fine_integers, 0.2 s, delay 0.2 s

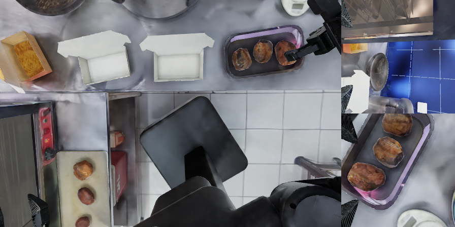R 162 -580 122, 9 4 -100, 7 -100 -4, 95. L 271 330 403, 93 -27 -25, -27 -96 2, 95. Camera 255 -169 875, -7 11 -99, -55 -84 -5
16196,-58012,12244,-30959,-1051,-1351,9457,27114,33034,40336,23310,-3035,17979,9460

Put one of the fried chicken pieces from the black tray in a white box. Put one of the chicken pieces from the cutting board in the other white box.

13332,-58848,9532,-31381,-164,-13,9460,27114,33034,40336,23310,-3035,17979,9460
